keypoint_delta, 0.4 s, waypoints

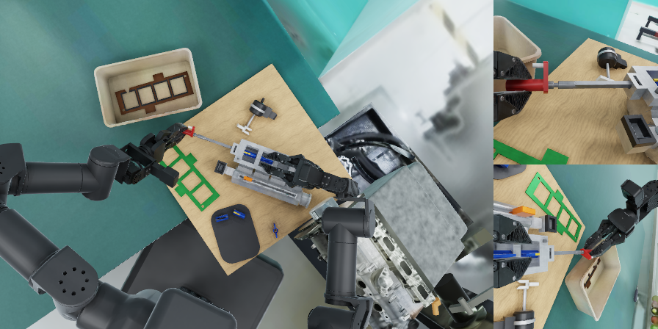R 58 1377 78, -81 50 30, 34 0 94, 18. L -200 1436 171, 55 67 51, -24 71 -67, 16. Camera 1532, 0 100 5, 100 0 0

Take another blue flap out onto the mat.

R501535500499500497502499506 L500500500504489511496511489
